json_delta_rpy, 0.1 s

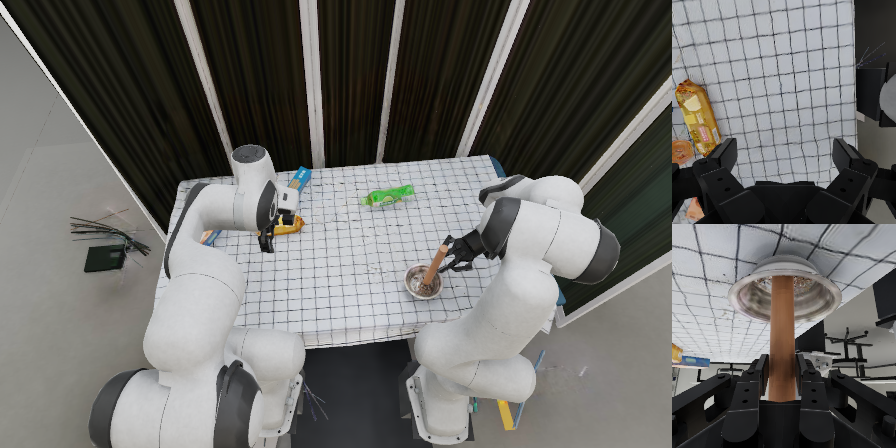R 340 -271 127, -36 79 -50, -91 -42 0, 24. L 326 243 301, -2 1 -100, -100 2 2, 85. Camera -178 40 1165, 54 3 -84, 4 -100 -1

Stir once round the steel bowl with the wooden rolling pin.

{"right": {"position": {"x": -4.1, "y": -0.2, "z": 0.4}, "grip": 0.00}}
